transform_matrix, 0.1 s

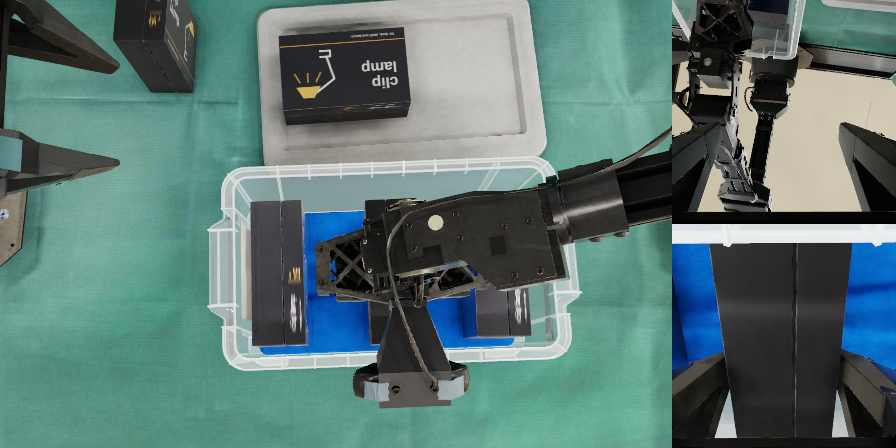R -73 -42 98, 0 -2 -100, -5 100 -2, 52. L 0 170 359, -1 -71 -71, 99 10 -11, 64. Camera -153 9 790, 18 1 -98, 1 -100 -1
right matrix: -0.999 -0.049 0.001 -0.073 -0.049 0.999 -0.017 -0.042 0.000 -0.017 -1.000 0.098; gripper: 0.052
left matrix: -0.146 0.989 -0.006 0.000 0.701 0.099 -0.706 0.170 -0.698 -0.107 -0.708 0.359; gripper: 0.064

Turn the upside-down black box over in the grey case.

right matrix: -0.999 -0.049 0.000 -0.072 -0.049 0.999 -0.012 -0.041 0.000 -0.012 -1.000 0.135; gripper: 0.011
left matrix: -0.145 0.989 -0.005 0.000 0.701 0.099 -0.706 0.170 -0.698 -0.106 -0.708 0.359
